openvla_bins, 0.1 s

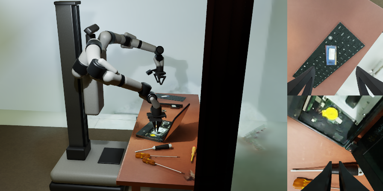R 70 190 1646, 0 96 27, 99 -3 10, 10. L 126 -103 2323, 0 94 33, -32 -32 89, 61. Camera 823, 0 -94 -34

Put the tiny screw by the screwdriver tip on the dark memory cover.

127 136 107 127 137 132 32 129 128 128 127 129 127 173
